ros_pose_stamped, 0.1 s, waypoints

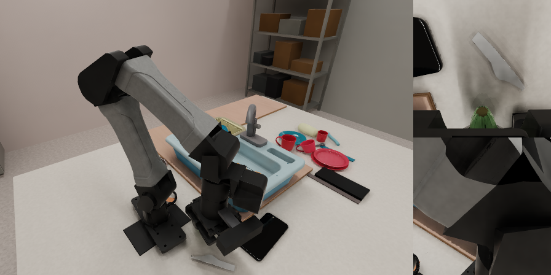R 82 -94 38, 0 6 -100, -100 6 1, 33. Camera -133 -405 508, 51 69 -51, 80 -59 0
pose: {position: {x: 0.0820, y: -0.0939, z: 0.0384}, orientation: {x: -0.685, y: 0.728, z: 0.023, w: 0.019}}
gripper: {position: 0.0334}

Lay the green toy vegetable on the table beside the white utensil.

pose: {position: {x: 0.0815, y: -0.0911, z: 0.0346}, orientation: {x: -0.684, y: 0.729, z: 0.028, w: 0.025}}
gripper: {position: 0.0506}
